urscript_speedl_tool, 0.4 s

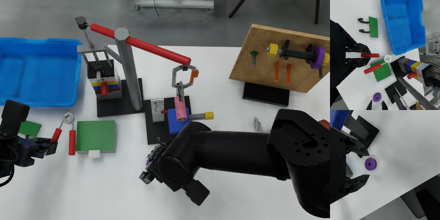R -31 978 172, -20 96 17, -66 0 -75, 73. L -332 918 220, 24 91 33, 93 -12 -35, 17. Camera 1012, 0 94 33, 100 0 0

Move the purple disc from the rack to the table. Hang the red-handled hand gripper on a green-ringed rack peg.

speedl(in_tool([-0.029, 0.004, -0.137, -0.46, -0.18, 0.93]), a=5) # right
rq_move(166) # right
speedl(in_tool([0.132, 0.203, -0.106, -0.80, 0.63, 1.19]), a=5) # left
rq_move(247) # left
